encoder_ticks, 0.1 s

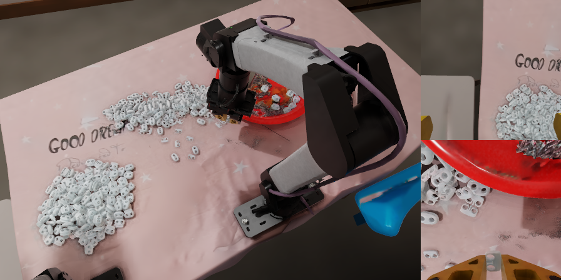R joints 4 78 50 -61 0 49, 216 -214 69, 2 1 -100, -71 -70 -2, 10. L joints 12 78 99 -83 6 11, 281 272 305, 49 0 -87, 0 -100 1, 94. Camera -120 0 699, 42 -21 -88, -44 -90 0
2091,2939,2621,1358,2045,2609,10,2187,2936,3180,1106,2120,2168,94

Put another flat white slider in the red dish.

1902,3045,2688,1373,2046,2380,3,2187,2936,3180,1106,2120,2168,94
